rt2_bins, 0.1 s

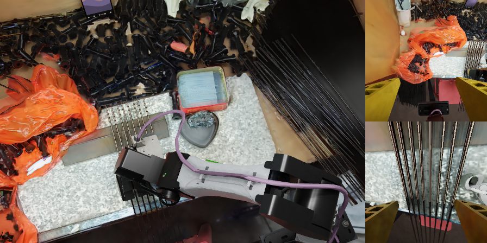R 250 10 39, 25 22 -94, 0 -97 -23, 94. L 276 336 324, 48 -2 -88, -2 -100 1, 94. Camera 51 -7 1048, 29 -10 -95, -34 -94 0

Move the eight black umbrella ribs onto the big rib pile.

0 128 130 128 125 128 127 0 128 128 128 128 128 128 0
